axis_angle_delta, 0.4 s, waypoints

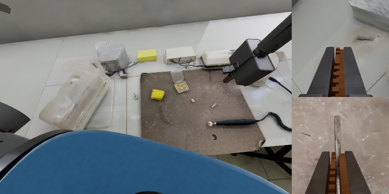R 477 -254 90, 0 0 -100, 99 12 0, 2. L 372 480 365, 65 0 -76, -40 -85 -33, 0. Base. Head 15 66. Camera 147 17 486, 39 15 -91, 24 -97 -6

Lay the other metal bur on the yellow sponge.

right position: 0.0 0.0 0.9; rotation: 0.48 0.86 -0.14 0.4; gripper: 0.0
left rotation: 0.16 0.97 -0.16 0.2
base: 0.0 0.0 0.0
head: 0.0 -0.1
